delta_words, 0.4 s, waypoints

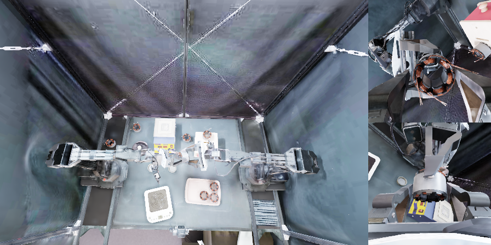R 14 843 219, -92 39 11, -19 -65 74, 57. L 4 838 213, 93 37 4, -32 74 59, 64. Camera 1151, 1 90 44, 100 -1 0

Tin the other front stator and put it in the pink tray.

R right 0 tipaway 0 close 13 L right 1 down 1 away 3 ccw 1 close 20
